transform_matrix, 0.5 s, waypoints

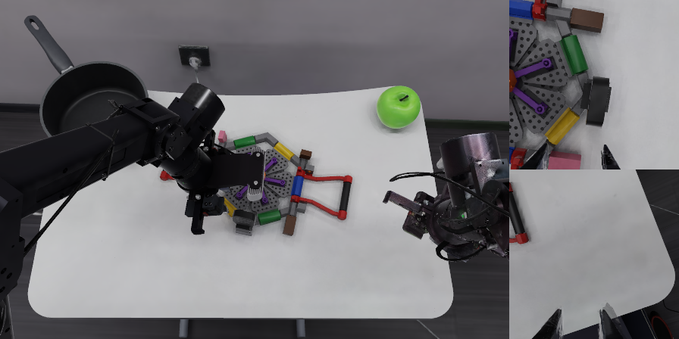R 240 -274 153, 21 3 -98, -44 -89 -11, 23. L 313 24 91, -8 -40 -91, -100 9 5, 32. Camera 19 -13 841, 42 -2 -91, 0 -100 2
right matrix: 0.876 -0.435 0.206 0.240 -0.450 -0.893 0.025 -0.274 0.173 -0.115 -0.978 0.153; gripper: 0.023
left matrix: -0.062 -0.995 -0.076 0.313 -0.914 0.087 -0.396 0.024 0.401 0.045 -0.915 0.091; gripper: 0.032

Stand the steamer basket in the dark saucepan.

right matrix: 0.877 -0.435 0.205 0.240 -0.449 -0.893 0.025 -0.274 0.172 -0.114 -0.978 0.153; gripper: 0.024
left matrix: -0.200 -0.974 -0.109 0.298 -0.859 0.228 -0.457 0.012 0.470 0.002 -0.883 0.093; gripper: 0.033
